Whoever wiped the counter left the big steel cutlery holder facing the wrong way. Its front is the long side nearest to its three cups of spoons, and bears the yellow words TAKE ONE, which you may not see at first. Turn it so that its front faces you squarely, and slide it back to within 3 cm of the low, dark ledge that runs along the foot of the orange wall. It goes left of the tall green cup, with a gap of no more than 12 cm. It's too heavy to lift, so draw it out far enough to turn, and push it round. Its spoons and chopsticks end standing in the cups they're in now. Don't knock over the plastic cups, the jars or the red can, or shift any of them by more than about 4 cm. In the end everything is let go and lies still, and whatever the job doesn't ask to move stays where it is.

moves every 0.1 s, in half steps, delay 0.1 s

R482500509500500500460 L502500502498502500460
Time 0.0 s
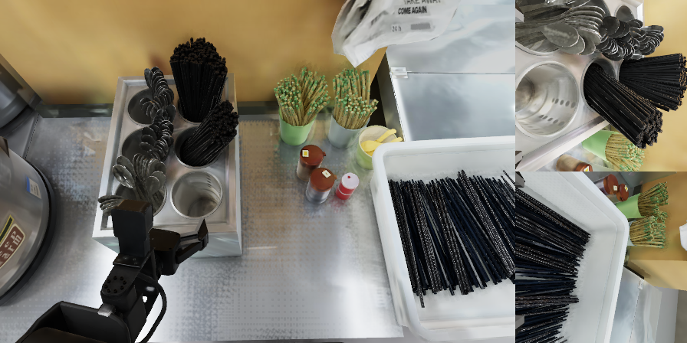C564 R625655282468557576592500538106e596639173 L464655305514556582599497485107e447652190

R467498516500500500460 L504498506496502502460
R436498534500496500460 L505496510494504504460
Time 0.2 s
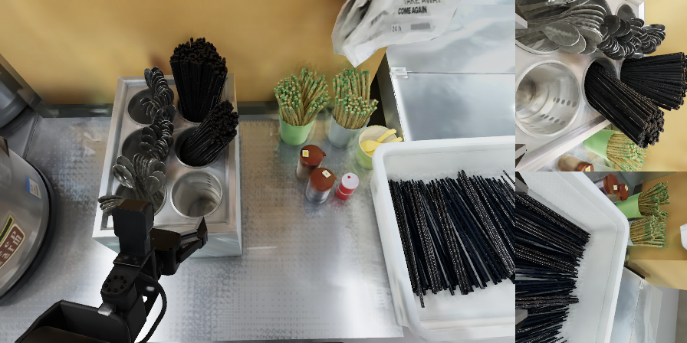C564 R624655283469558575592500538090e596639173 L464656305514557581599497485090e447652192

R419498547502494500460e516498507 L509494512490506503460e490512567
R397500564502490500460e529502520 L509492514488506503460
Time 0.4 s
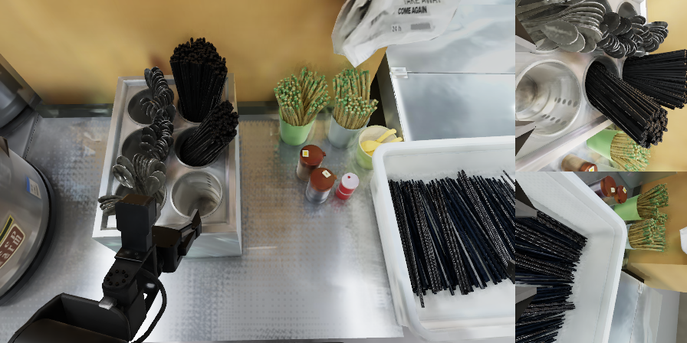C564 R618655287469557576592500538062e596640174 L465656306515560579598497483061e447653196

R388508567498490500460 L497488518488504507460
R380506575500488502460 L493494516482504507461e393470592
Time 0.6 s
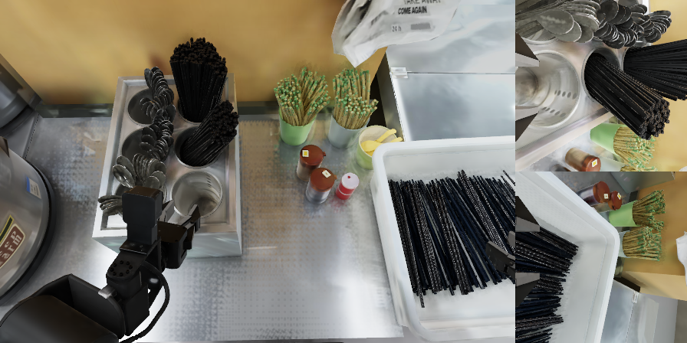C564 R608656293467558575592500540034e598640176 L467655307517562577598497481033e443653203

R380502579502486500472 L495492516480506507474e404466600
R382504579502488500487e525526583 L493488516478508509490e399454598
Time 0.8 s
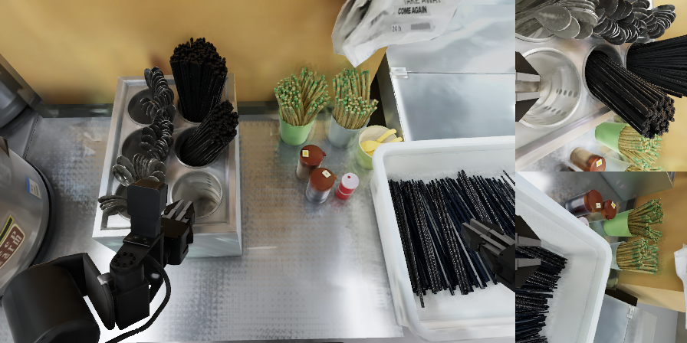C564 R597657301465558573590500543006e600643183 L467655308517566574598498479005e435652209

R382502579502488500500 L495490516478508509500e395440590
R382504577502486500500 L497494516478508507500e400432576
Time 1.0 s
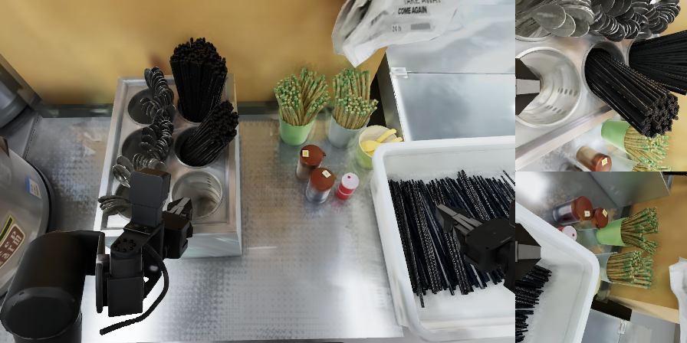C564 R585658308463558572589500546000e602646191 L468654309517571569597499477000e427648217

R382502577502486502500 L501500514480506507500
R382502573500488502500 L505500512484506507500
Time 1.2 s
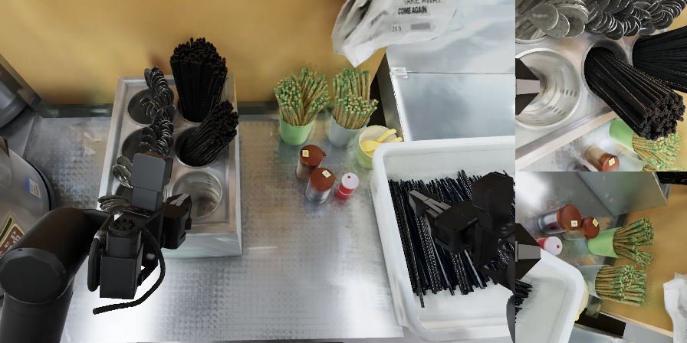C564 R574659316460558571587500550000e602648201 L467654310517576563597499475000e418641224

R382500573502490500500 L507498512484506507500e447438551
R378498573502488502500 L507496512484506505500e447432551
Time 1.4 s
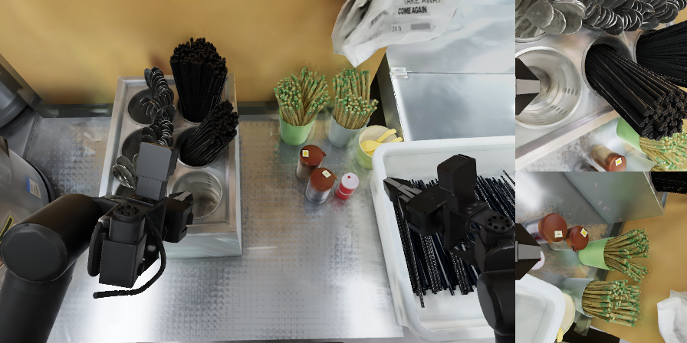C564 R563659323457558570585500552000e600651211 L468654311517580558596499473000e413636229

R380500573500488502500 L503498510484506507500
R382498575500490500500 L505498510484506507500
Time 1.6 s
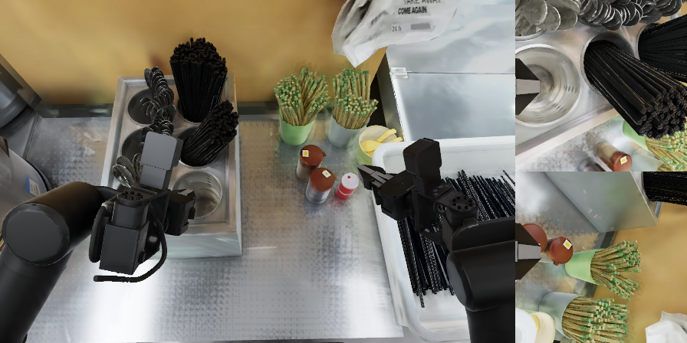C564 R551660330454557568583500556000e595652221 L469654312517583553596499471000e409630235

R382498573502490500500 L505498512486506507500e481446549
R384500575502490500500e453484591 L505496514486506507500e481442549
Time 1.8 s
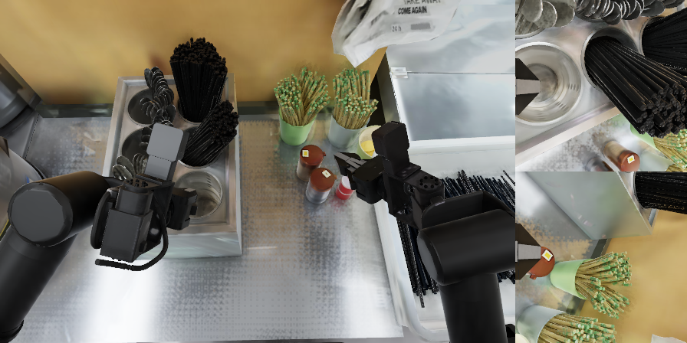C564 R540660338452557567581500558000e590652231 L470654313516587547595499469000e407626239

R386502579502490500500e455476591 L501496512484506507500
R393506584502490500500 L505498514484506507500
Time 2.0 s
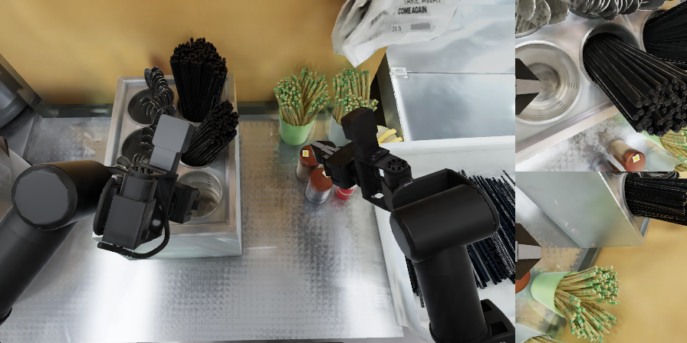C564 R528661345450557565580500561000e585650239 L470653314515589542594499467000e406621244

R395510586500490502500 L507498514486506507500
R405520594500492500500 L511498513486506507500e503452546
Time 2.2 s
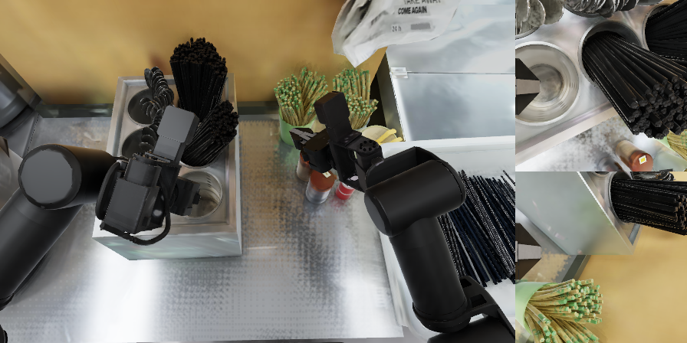C564 R518662353448557564577500563000e579647248 L470653315514592537594500465000e407618249

R414524599502492500500e459442590 L509498514484506507500e503446546
R433528590500494500500e471438584 L501498516488504507500
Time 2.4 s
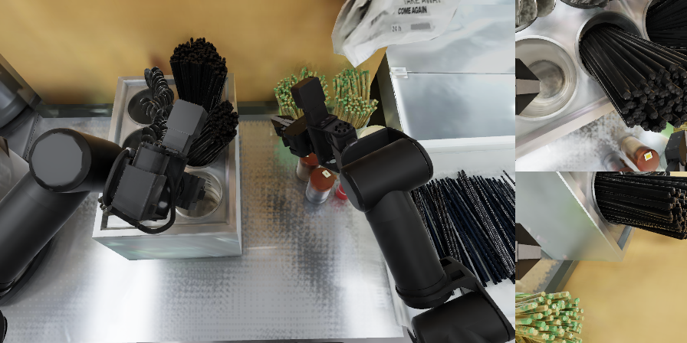C564 R508664363445556562575501566000e574643256 L472653316513594531593499463000e408614253

R455528583 L505502514490504505500
R463520556 L508508508494502502500e505474522
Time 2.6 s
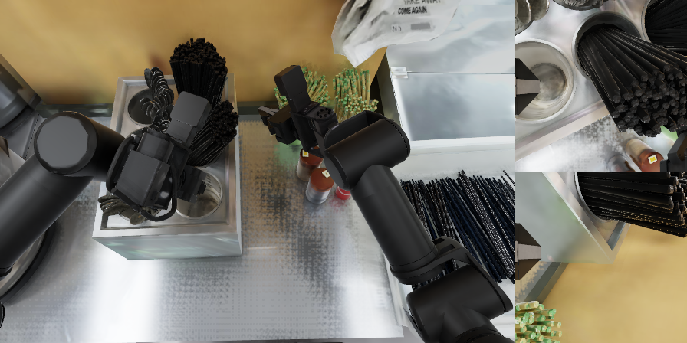C564 R502667372444556561574501567000e571637264 L472653317511596527593500462000e408610257

R468512536 L506512506e497472512
R485506519 L496506504
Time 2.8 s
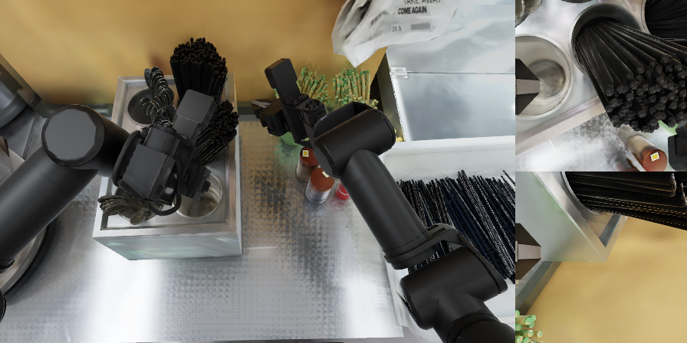C564 R498669376444556561574501567000e568632268 L474654318512596525592499461000e409609259

R496500508
hold
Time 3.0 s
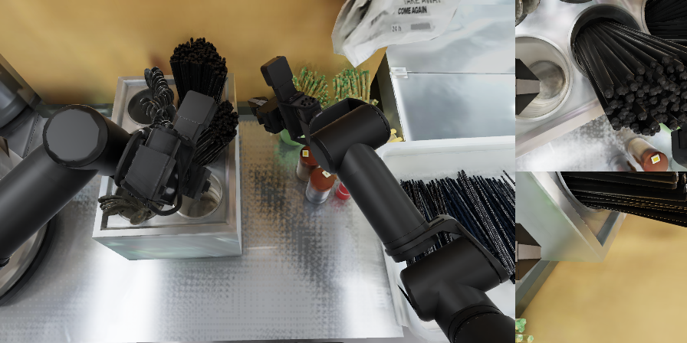C564 R497670378444556561574501567000e568630270 L473655318511596526592500461000e408607259

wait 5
R494500500 L514512491
R490500501 L525522483
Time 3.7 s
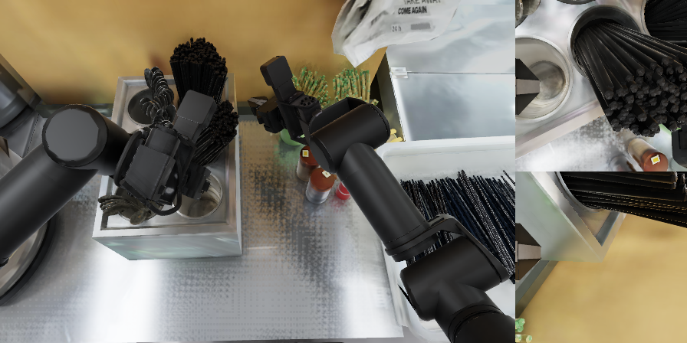C564 R497670378444556561574501567000e568630271 L473655318511596526592500462000e408607259

R486500501 L523552481
R482498501 L513574489e502514492
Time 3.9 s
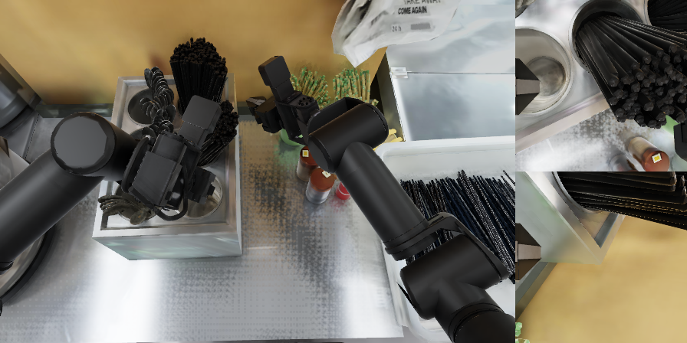C564 R496670378444556561574501567000e567629271 L475658317511596526592500462000e409609258

R484498501 L506566492e500508494
R490498501 L498548494
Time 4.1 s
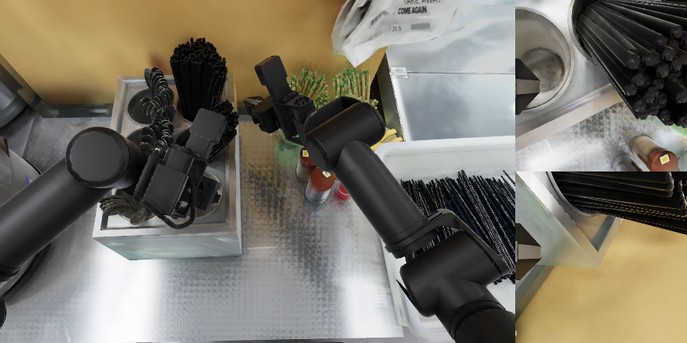C564 R494670378444556561574501567000e567628272 L477665316511596526592500462000e409611258

R486500505 L509524485
R478500507e497476518 L521510475
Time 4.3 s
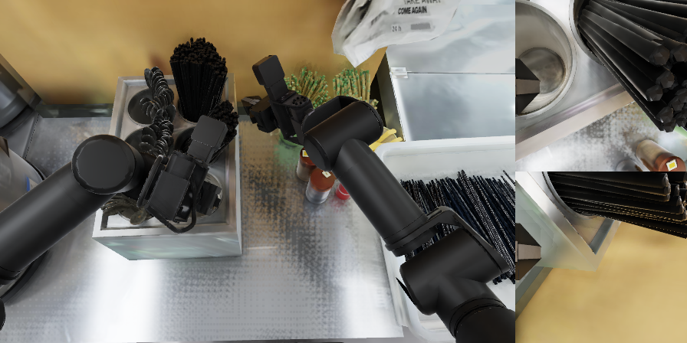C564 R493670378444556561574501567000e567627273 L476669316511596526592500462000e409611257

R480498509 L526502472
R484496509 L525504475
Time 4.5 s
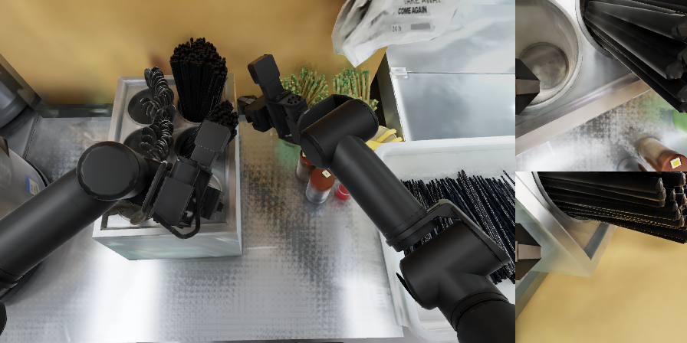C564 R490670379444556561574501567000e566624275 L478669314510596526593500462000e409612256

R484494505502498498500 L523504477
R480490501 L521504479e498494502
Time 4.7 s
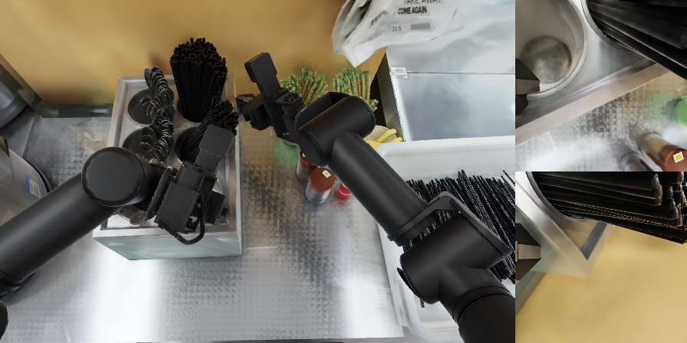C564 R490670380445557562575500566000e566622276 L480669312510596526593501462000e409613256

R474486495 L523504479e496492502
R465482490502494502500 L526504470
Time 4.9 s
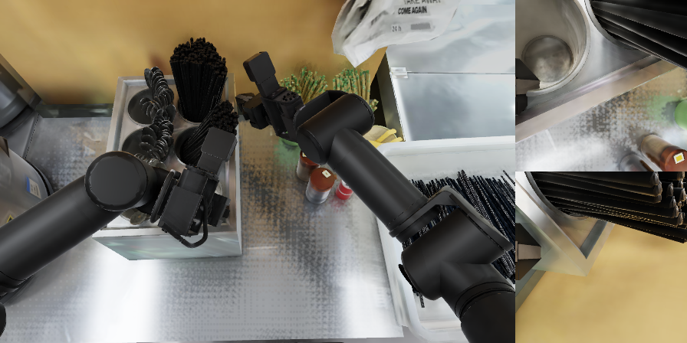C564 R490670381446557562575499566000e566620277 L480670311509596528593502464000e409612256

R457480486500490504500 L534504464498502496500
R451478483500488506500 L540506456498502494500
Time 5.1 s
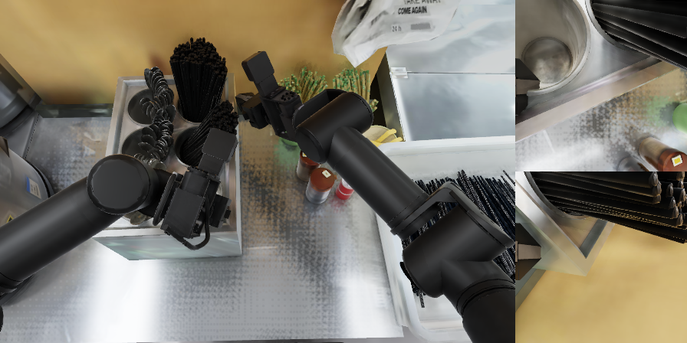C564 R489670381447558562575499566000e566619278 L480669311507595529594504466000e408612256

R447478479502486506500 L545506449498504492500
R445478477502486506500 L545508445495506490500e496500496
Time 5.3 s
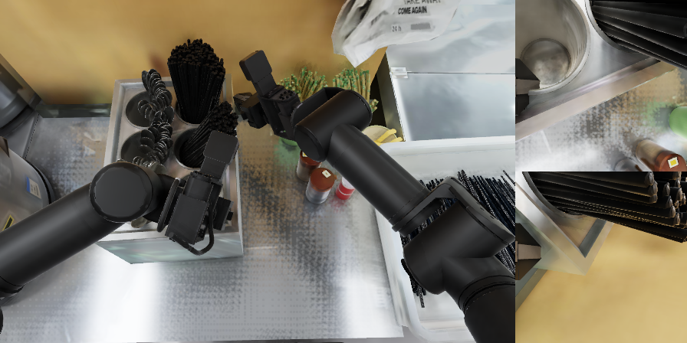C564 R488670380446558561574498568000e566618279 L481669310506595532595505468000e408612255

R444478475500484506500 L545508445493506490500e496498496
R444478475500484504500 L543508445496506492500
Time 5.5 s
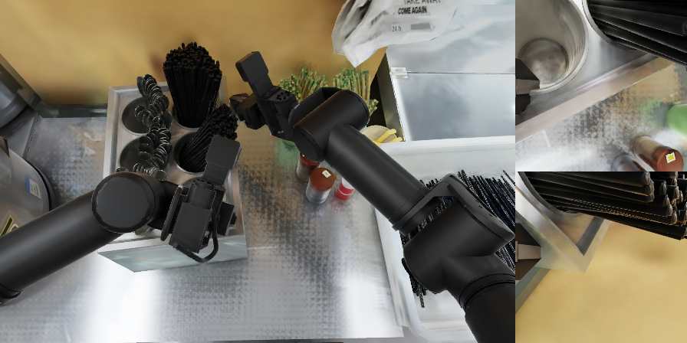C564 R486669379444558559572499570000e565617279 L482668309507594533595504469000e407612255

R500500500500500500500 L500500500500500500500
R500500500500500500500 L500500500500500500500
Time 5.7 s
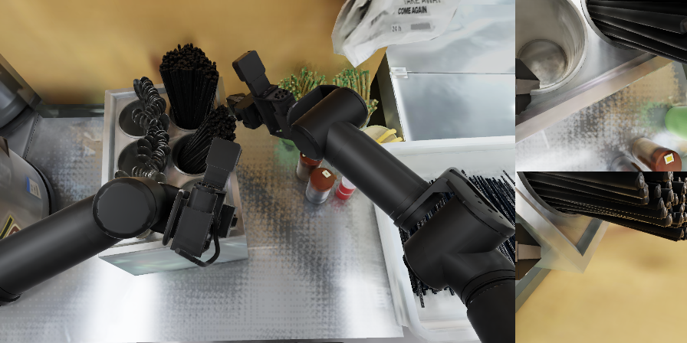C564 R484669379443558558570499571000e565616280 L483668308506594535595505470000e407612254

L500498502
L506500494
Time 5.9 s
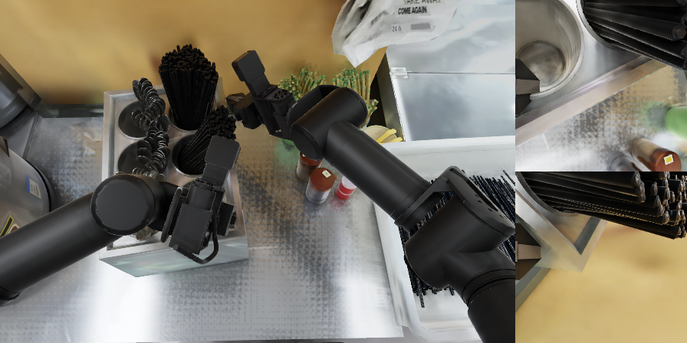C564 R484668379442558558570499571000e565615280 L483668309506594535595505470000e407612254

hold
hold
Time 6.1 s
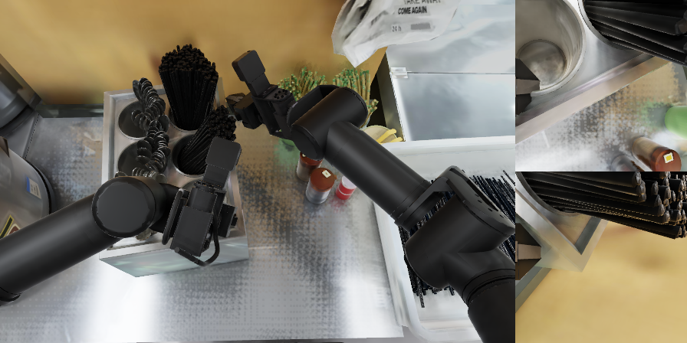C564 R484668379442558558570499571000e565615280 L483668309506594535595505470000e407612254

R496500496 L504502496
R494498492 L506504494498500498500
R488494493 L511504487
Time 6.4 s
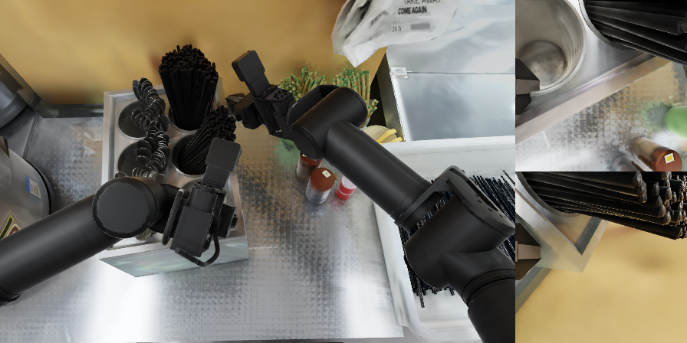C564 R484668378443558558570498571000e565615280 L483668308506594535595505471000e407613254

R480492493500496504500 L515504483498500496500
R473490492500496504500 L521506477e496492502
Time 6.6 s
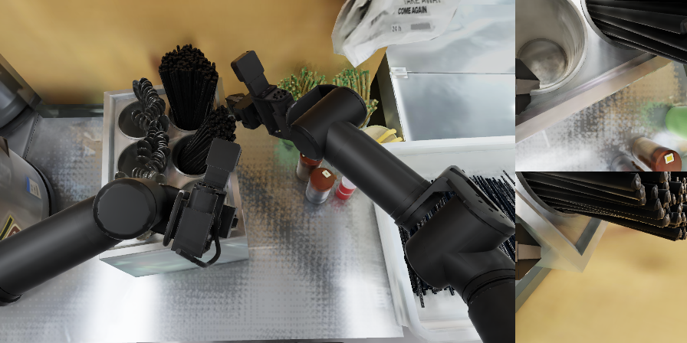C564 R484668378443558558570498571000e565615280 L483668308506594535596505472000e407613254

R465488488500494504500 L526508470496502494500e496490504
R459486482500492504500 L532508462496504492500
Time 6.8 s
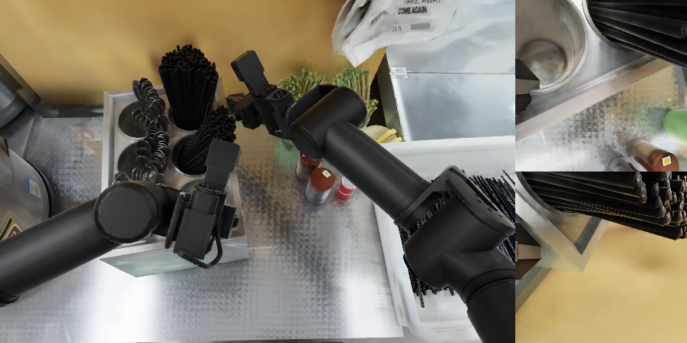C564 R484669379443558558571498571000e565615281 L483668308505593536596505474000e407612254

R451482479500490506500 L537510454494506492500
R446482475500488506500 L543510447493506490500
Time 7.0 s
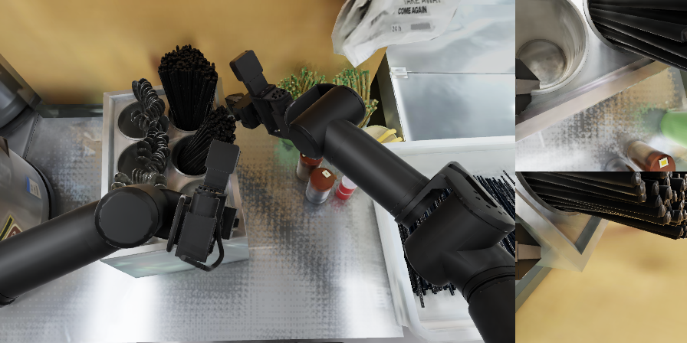C564 R483669378443558558570498571000e565614281 L483668308504593538597505476000e406611254

R446482475500484506500 L545510443491506490500
R447482477500484506500 L545512443491510490500e502500502
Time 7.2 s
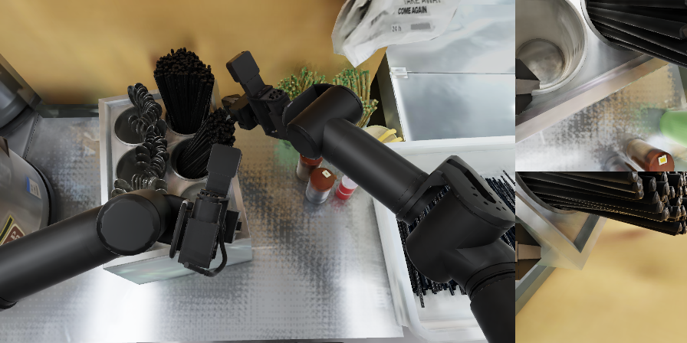C564 R481668377441558556568499573000e564612282 L485668306505592538597505477000e406612253

R449484477502486504500 L543512443492512492500e502498504
R453486479504486502500 L539512446494514494500
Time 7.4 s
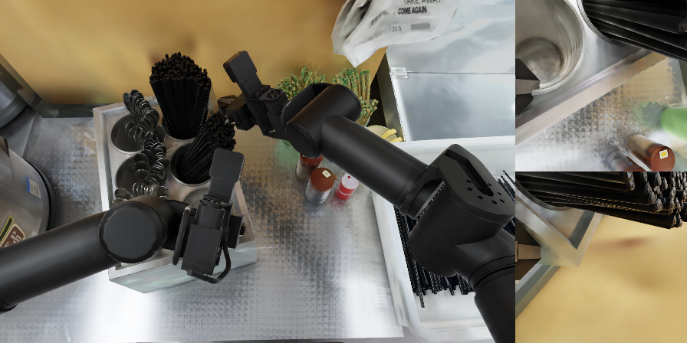C564 R478668376439558554566500575000e564609283 L487668304506592539597503477000e406612253

R459488476504488504500 L533512450494514494500
R465488480502490504500 L530514458492512494500
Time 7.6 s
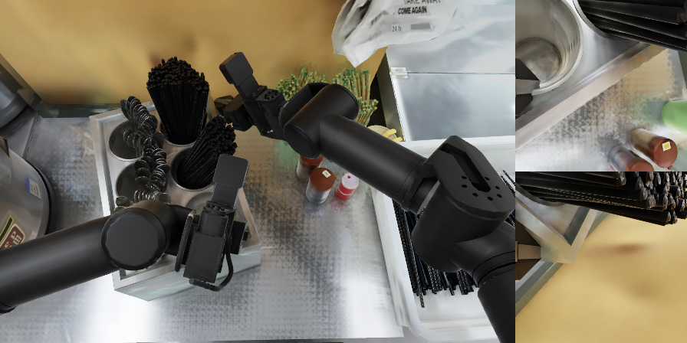C564 R477667375437557553564499577000e564607284 L488668302507592539597503475000e406611253

R469490482500494504500 L526514462490510495500
R469490482498494504500 L524514465490510495500e502496506
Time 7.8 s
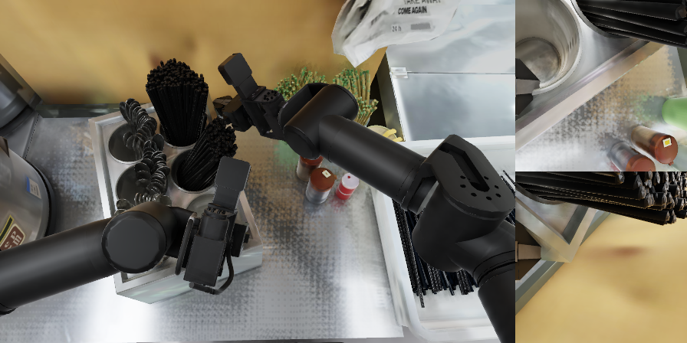C564 R477667375437557553563498577000e564607284 L489668302507592540597503474000e406611253

R469490482498494504500 L524514465490510495500e502496506
R469490482498494504500 L524514465490508495500
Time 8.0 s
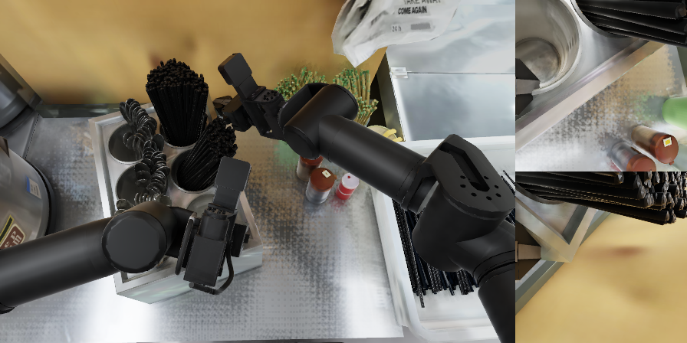C564 R477667375437557553564498577000e564607284 L489668302507592539596504474000e406611254

R469490482500494504500 L522512467490508495500
R469490482500494504500 L522512467490508495500
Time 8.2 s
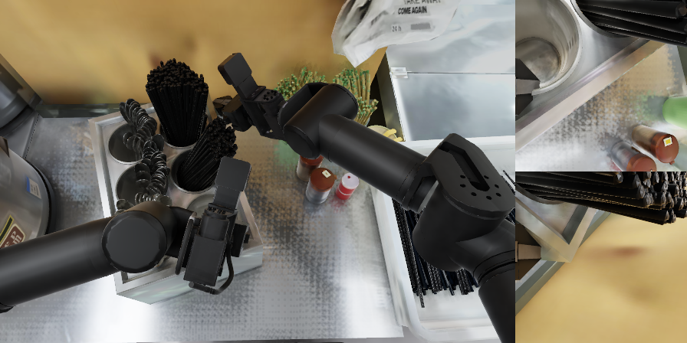C564 R477667375437557553563498577000e564607284 L489668302508592539596503474000e406610254

R469490482500494504500 L522512467492508494500
R469490482498494504500 L522512467492508494500
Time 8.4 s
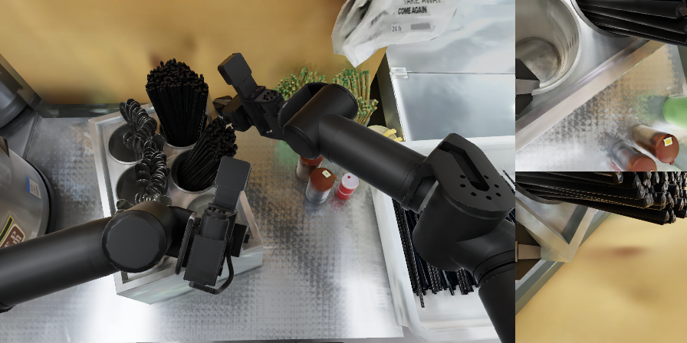C564 R477667375437557553563498577000e564607284 L489668302508592539596503474000e406610254

R483494489498494506500 L513510481492508494500
R496500498498494506500 L504508498492508496500
R524504493500496504500 L490474505492506496500
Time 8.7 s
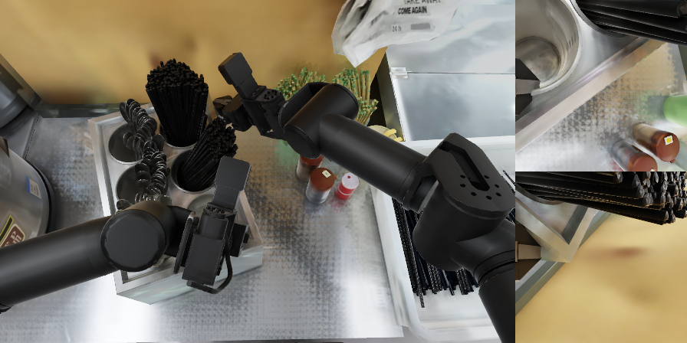C564 R477667375436556552562499578000e564607284 L489668302509592538596502472000e406610254

R551510487 L479438511
R572516456498500498500 L463402516
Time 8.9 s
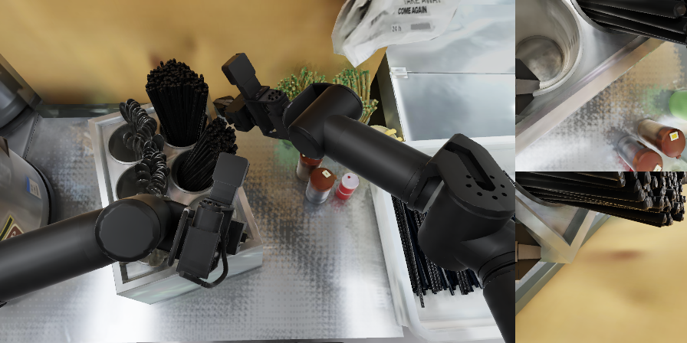C564 R479667374434555551561499579000e568607284 L488665301511593534595500470000e405607254

R570516426496500496500 L455384515
R557514403494496496500 L426404534508500500500
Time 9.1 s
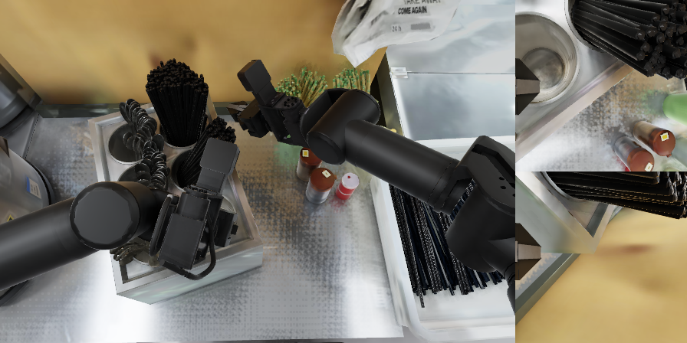C564 R487668370436556552562499579000e579608284 L484656302511594533595499470000e402602253

R550512399494496494500 L401432554510500499500
R548512397494498494500 L388452571508496500500
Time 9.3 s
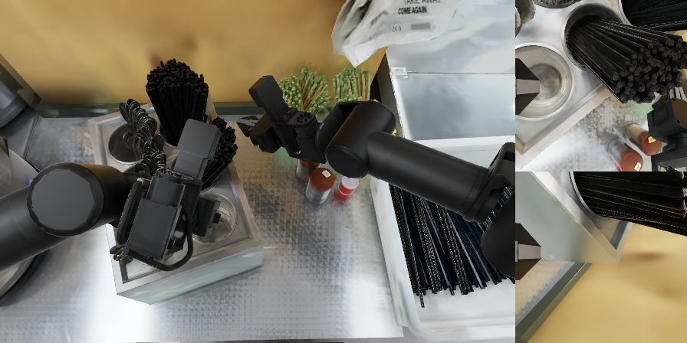C564 R492670360436559550561499579000e590609282 L476647305512593535595499468000e398596250

R544512397494498494500e580524459 L392458578508496498500
R544514395492498492500e572526456 L395464588510496497500
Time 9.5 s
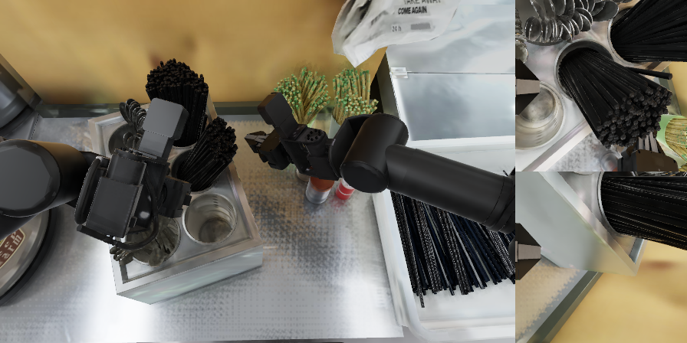C564 R497671350438561549561499579000e599610279 L466643312513592537595499469000e395592246

R542512395492498494500 L399466592510496497500
R542512397494498494500 L405472598510496497500
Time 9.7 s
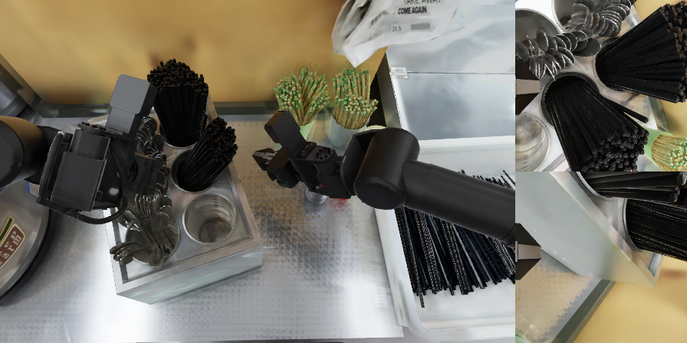C564 R502672340439564547560499580000e606612274 L455640321514591540595499469000e394590245

R544516395494498492500 L412474601510498497500
R540516392492498492500 L420480605508498498500
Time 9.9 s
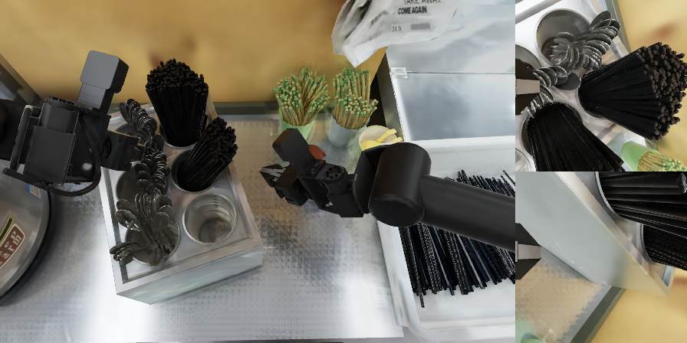C564 R506673330441566545560499580000e612613271 L446638330514589543595500470000e395589247

R538516392492498492500e547516451 L422484607510498497500
R534516392494498492500e541522450 L428498606510498497500
